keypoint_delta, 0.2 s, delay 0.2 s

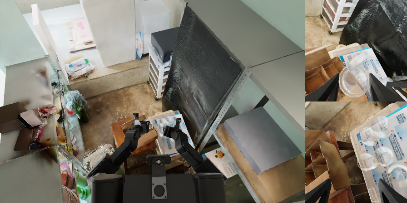R 126 1184 544, -35 71 61, 89 46 -3, 67. L -29 1113 566, 42 50 75, 88 -43 -20, 42. Camera 1289, 1 84 55, 100 -2 0

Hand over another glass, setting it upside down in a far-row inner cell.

R497523486543538507569489508 L515486510469541494481502498
